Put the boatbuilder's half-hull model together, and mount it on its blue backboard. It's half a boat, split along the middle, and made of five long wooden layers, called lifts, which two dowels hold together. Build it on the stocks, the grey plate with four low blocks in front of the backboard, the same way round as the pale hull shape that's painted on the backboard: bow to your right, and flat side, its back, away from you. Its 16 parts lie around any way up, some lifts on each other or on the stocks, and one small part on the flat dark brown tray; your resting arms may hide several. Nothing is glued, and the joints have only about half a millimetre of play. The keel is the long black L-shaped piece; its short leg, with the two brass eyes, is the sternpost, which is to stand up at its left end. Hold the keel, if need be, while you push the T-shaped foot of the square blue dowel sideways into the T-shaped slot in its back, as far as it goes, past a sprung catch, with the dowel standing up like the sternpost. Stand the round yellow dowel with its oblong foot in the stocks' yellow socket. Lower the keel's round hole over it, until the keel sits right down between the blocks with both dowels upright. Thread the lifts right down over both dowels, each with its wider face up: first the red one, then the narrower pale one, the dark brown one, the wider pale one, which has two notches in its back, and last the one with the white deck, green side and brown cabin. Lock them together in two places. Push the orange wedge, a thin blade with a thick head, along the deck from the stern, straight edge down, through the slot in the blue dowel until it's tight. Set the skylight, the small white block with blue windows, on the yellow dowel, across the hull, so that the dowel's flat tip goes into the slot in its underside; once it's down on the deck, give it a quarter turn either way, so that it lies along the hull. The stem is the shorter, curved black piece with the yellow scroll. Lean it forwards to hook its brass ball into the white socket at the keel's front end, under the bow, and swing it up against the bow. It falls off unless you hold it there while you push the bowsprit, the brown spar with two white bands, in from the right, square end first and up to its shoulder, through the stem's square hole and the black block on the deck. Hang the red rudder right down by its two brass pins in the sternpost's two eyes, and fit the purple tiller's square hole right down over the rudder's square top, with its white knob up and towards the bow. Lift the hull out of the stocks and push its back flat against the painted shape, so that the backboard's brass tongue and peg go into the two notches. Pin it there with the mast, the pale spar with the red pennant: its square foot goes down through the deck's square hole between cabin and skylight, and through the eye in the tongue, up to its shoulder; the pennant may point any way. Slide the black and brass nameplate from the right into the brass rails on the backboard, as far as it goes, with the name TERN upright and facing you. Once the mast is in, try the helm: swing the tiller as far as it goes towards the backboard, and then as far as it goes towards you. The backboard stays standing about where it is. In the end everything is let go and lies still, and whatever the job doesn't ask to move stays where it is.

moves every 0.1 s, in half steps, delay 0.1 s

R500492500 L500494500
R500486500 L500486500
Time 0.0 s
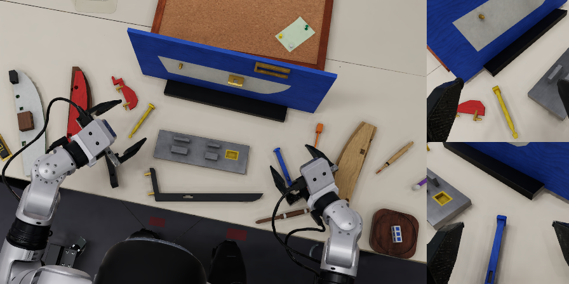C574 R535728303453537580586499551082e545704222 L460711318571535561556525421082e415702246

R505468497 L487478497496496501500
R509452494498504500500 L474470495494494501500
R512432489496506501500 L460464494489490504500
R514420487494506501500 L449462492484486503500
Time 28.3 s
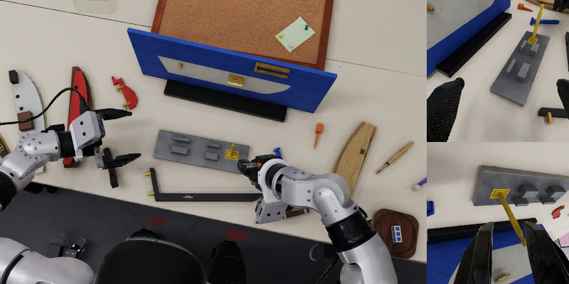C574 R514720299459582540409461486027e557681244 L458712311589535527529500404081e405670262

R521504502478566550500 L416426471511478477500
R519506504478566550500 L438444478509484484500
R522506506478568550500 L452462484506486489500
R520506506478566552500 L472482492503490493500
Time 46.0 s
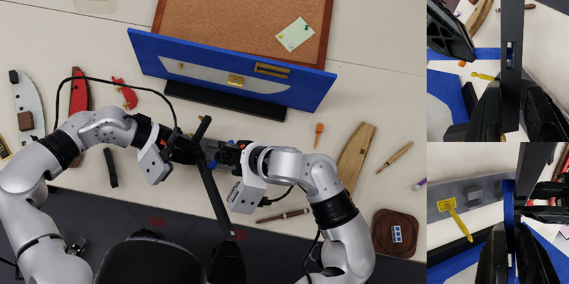C574 R500709299443579524420440504008e551684253 L493714299583551478445568451016e424678281

R480484500501498506493
R477482499502498508493
R475480499502498510493
R475480499502498510493
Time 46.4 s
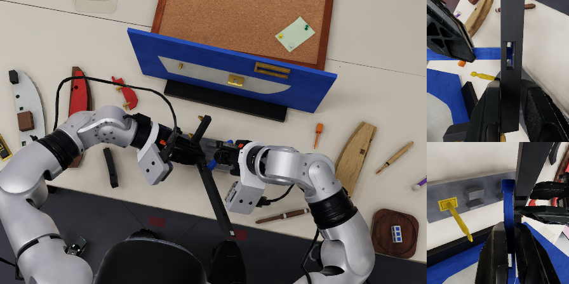C574 R500709299445580524418442505008e551684254 L493714299583551478445568451016e424678281

R500500500500500500493
hold
hold
R496498501
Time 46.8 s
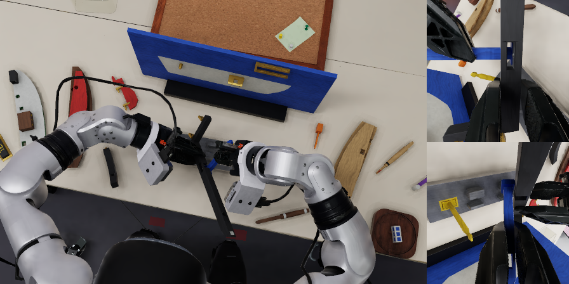C574 R500709299446580524418443506008e551683254 L493714299583551478445568452016e424678281

R496498501
R500500500
R504504501
R504504501504498507493
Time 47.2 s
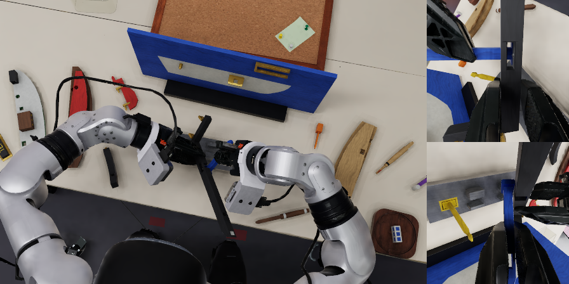C574 R500709299445580524418443506008e551683254 L493714299583551478445568451016e424678281

R506504501505498513493
R504502501504498509493
R502500502
R500498502
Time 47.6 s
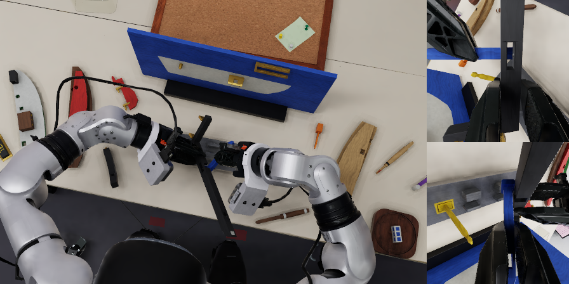C574 R500709299440576524422437503008e551685252 L493714299583551478445568451016e424678281

hold
hold
hold
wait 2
R498496502
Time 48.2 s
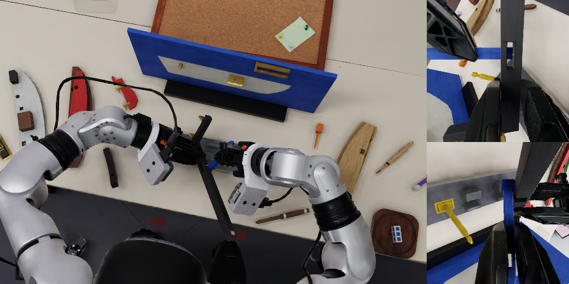C574 R500709299440576524422438503008e551684253 L493714299583551478445568451016e424678281

R497494503
R495492503
R492492500
R489494498
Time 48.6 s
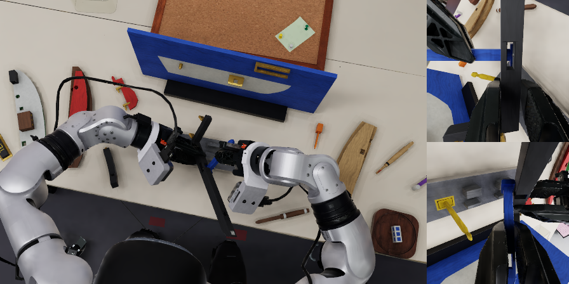C574 R500709300442577525421439503008e551684253 L493714299583551478445568451016e424678281

R489492498
R487490499
R485488499
R483486497
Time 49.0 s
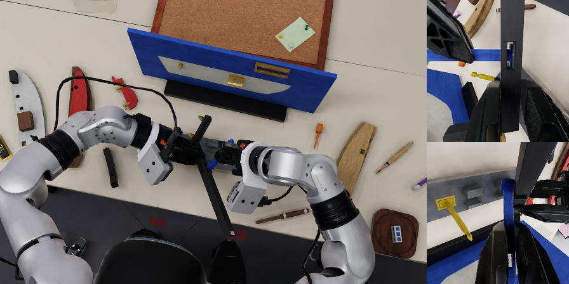C574 R500709300443578525420440504008e551684253 L493714299583551478445568451016e424678281

R479484498499498506493
R477482499499498506493
R477482499500498508493
R500500500500500500493
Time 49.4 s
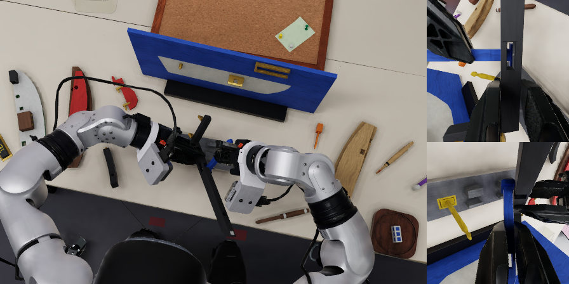C574 R500709300445580525418443505008e551684254 L493714299583551478445568451016e424678281

hold
hold
hold
hold
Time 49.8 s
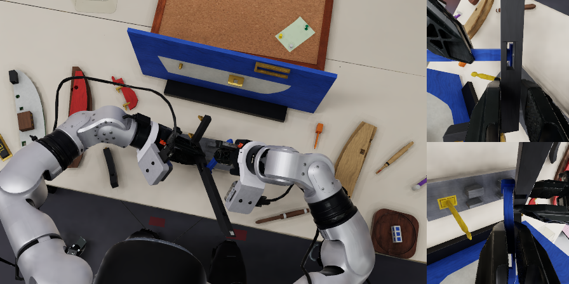C574 R500709300445580525418443505008e551683254 L493714299583551478445568451016e424678281

R502502500
R506504501
R506506499499500506493
R505506497500498510493
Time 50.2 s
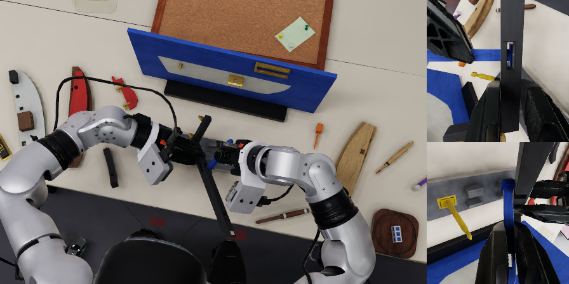C574 R500709300444579524419442504008e551683254 L493714299583551478445568451016e424678281

R503504497500498508493
R502502498
R500500498
R498500498
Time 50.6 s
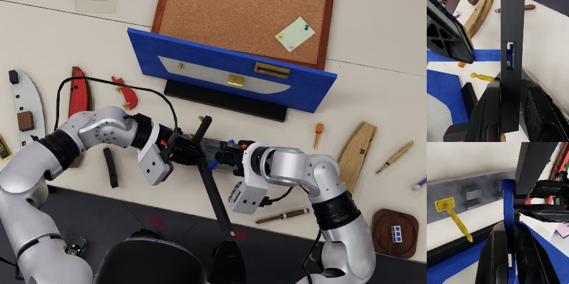C574 R500709300441577524421438503008e551684253 L493714299583551477445568451016e424678281

hold
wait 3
R498498498
R495498497498502502493
R495496497
